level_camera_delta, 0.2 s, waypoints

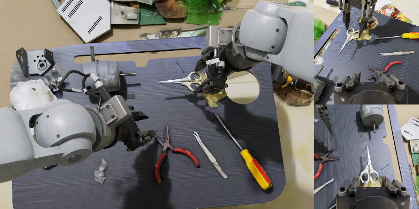R 86 1073 355, -34 94 2, 3 -1 100, 45. L -15 1056 251, 44 86 25, 51 -1 -86, 34. Camera 1137, 0 96 27, 100 0 0

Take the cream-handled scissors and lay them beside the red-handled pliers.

R482499488499493500455 L493497514501506501499
